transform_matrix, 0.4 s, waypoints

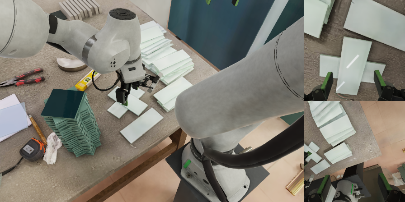R 299 -587 322, 2 15 -99, -44 -89 -15, 91. L 337 -237 51, 1 2 -100, -51 86 1, 81. Camera -122 -1 710, 48 -35 -80, -59 -81 1
right matrix: 0.899 -0.437 0.022 0.299 -0.435 -0.887 0.155 -0.587 -0.048 -0.149 -0.988 0.322; gripper: 0.091
left matrix: -0.863 -0.506 0.009 0.337 -0.506 0.863 0.016 -0.237 -0.016 0.009 -1.000 0.051; gripper: 0.081

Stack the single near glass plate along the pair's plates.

left matrix: -0.488 -0.873 0.022 0.287 -0.871 0.488 0.052 -0.218 -0.056 0.006 -0.998 0.051
